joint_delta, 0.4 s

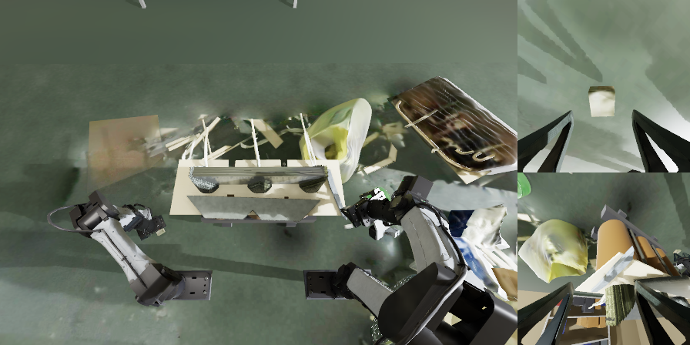R joints -33 77 39 -40 -25 118, 237 -321 464, 39 25 -89, -52 85 1, 83. L joints 50 181 93 -3 0 18, 224 520 44, -1 -1 -100, 54 -84 0, 80. Camera 57 -2 1138, 41 0 -91, -1 -100 0

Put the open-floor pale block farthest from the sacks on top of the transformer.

R499511484527496495499 L502528529499500506499
